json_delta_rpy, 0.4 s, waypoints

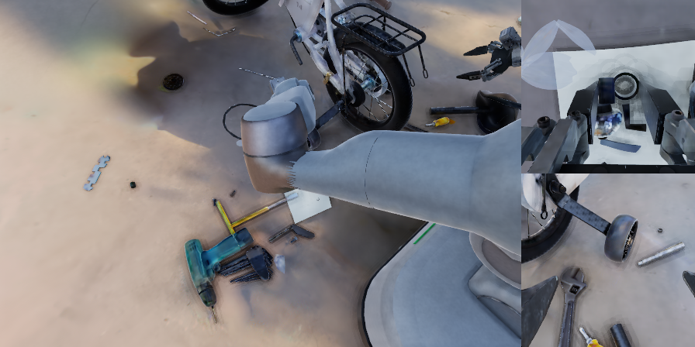R 288 -451 218, 73 31 -61, 38 -92 -2, 101. L 536 47 40, 26 -10 -96, -34 -94 0, 34. Camera 109 472 956, 35 -29 -89, -65 -76 0

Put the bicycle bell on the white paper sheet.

{"left": {"position": {"x": -1.6, "y": 0.8, "z": -16.2}, "rotation": {"roll": 0.3, "pitch": 0.0, "yaw": -0.1}, "grip": 0.44}}
